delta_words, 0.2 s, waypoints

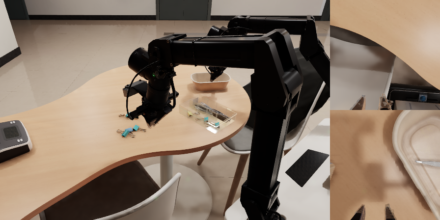R 208 468 996, -26 95 16, 46 -2 89, 19. L -38 424 596, -18 97 18, 72 0 69, 14. Camera 565, 0 53 85, 100 0 0

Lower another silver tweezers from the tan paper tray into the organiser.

R right 12 down 6 away 18 tipaway 1 ccw 5 tipright 3 open 1 L right 0 tipaway 0 open 1
